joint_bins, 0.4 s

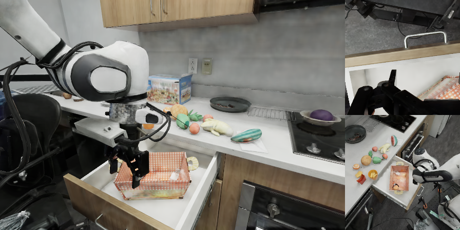R joints -7 -16 12 -159 3 132 -8, 324 24 225, -19 -2 -98, -18 98 1, 88. Camera 169 -334 556, 64 67 -36, 72 -69 -1

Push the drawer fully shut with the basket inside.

119 127 122 112 120 138 113 255
